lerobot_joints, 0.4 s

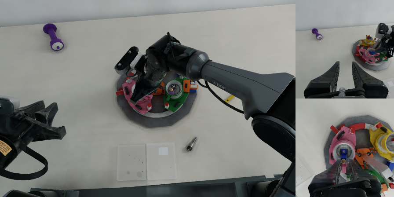R joints 43 115 -87 4 53 -11, 319 19 113, 15 23 -96, 81 -59 -1, 19. L joints -10 34 -28 -1 33 -4, 206 243 252, 81 -22 -54, -23 -97 5, 30. Camera 2 0 695, 43 2 -90, -4 -100 -4
{"right_j1.pos": 43.5, "right_j2.pos": 114.9, "right_j3.pos": -87.1, "right_j4.pos": 3.6, "right_j5.pos": 53.5, "right_j6.pos": -11.3, "right_grip.pos": 19, "left_j1.pos": -10.2, "left_j2.pos": 33.9, "left_j3.pos": -27.6, "left_j4.pos": -0.9, "left_j5.pos": 33.2, "left_j6.pos": -4.3, "left_grip.pos": 30}

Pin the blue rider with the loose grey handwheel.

{"right_j1.pos": 39.0, "right_j2.pos": 103.6, "right_j3.pos": -80.4, "right_j4.pos": 2.9, "right_j5.pos": 52.8, "right_j6.pos": -10.4, "right_grip.pos": 18, "left_j1.pos": -23.0, "left_j2.pos": 49.8, "left_j3.pos": -37.3, "left_j4.pos": 1.9, "left_j5.pos": 35.8, "left_j6.pos": -13.6, "left_grip.pos": 29}
